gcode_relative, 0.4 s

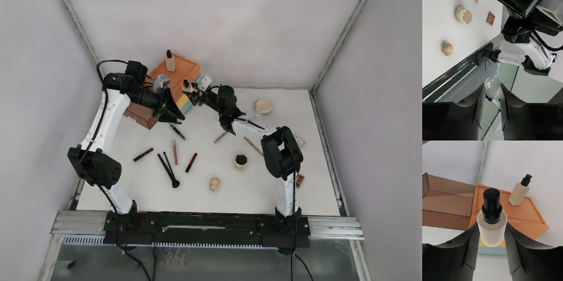R 476 90 286, 53 84 13, 79 -54 30, 37. L 290 102 334, 6 -84 -54, 4 -54 84, 21. Camera -196 -7 989, 52 0 -86, 2 -100 1

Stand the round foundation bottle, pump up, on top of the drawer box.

T1 G91 G1 X38.6 Y27.1 Z16.4 A2.4 B8.0 C-7.1 S0.0
T2 G91 G1 X24.4 Y31.7 Z-2.7 A4.5 B-10.4 C-0.5 S0.0
